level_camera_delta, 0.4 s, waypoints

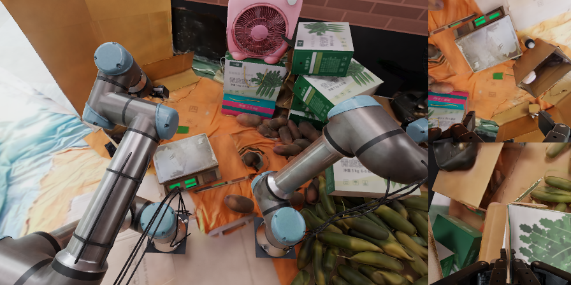R 869 837 593, 9 92 37, 10 36 -93, 5. L -216 604 582, 2 88 47, -100 0 5, 88. Camera 1211, 2 84 54, 100 -2 0

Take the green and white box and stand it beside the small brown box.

R455368429500500499495
